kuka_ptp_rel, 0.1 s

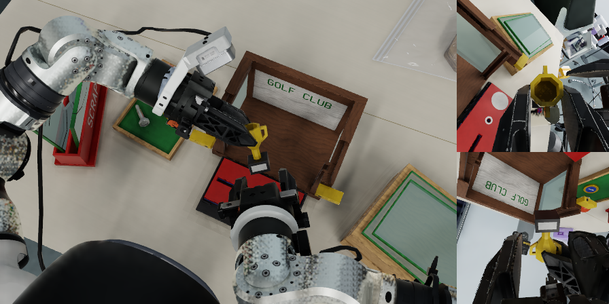R joints -113 -58 75 -44 -37 -20 71, 254 2 199, 68 30 -67, -56 80 -21, 39. L joints -76 63 -37 11 -94 66 -38, 295 42 200, 7 -94 -34, -68 -30 68, 24. Camera 99 -34 681, 32 17 -93, 46 -89 0

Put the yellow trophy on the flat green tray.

R: PTP_REL {A1 1.11, A2 -0.82, A3 -0.80, A4 -0.05, A5 3.05, A6 4.69, A7 1.50}
R: GRIP(40.2)
L: PTP_REL {A1 2.96, A2 3.40, A3 0.72, A4 -2.56, A5 0.16, A6 -1.08, A7 -2.32}
L: GRIP(15.2)
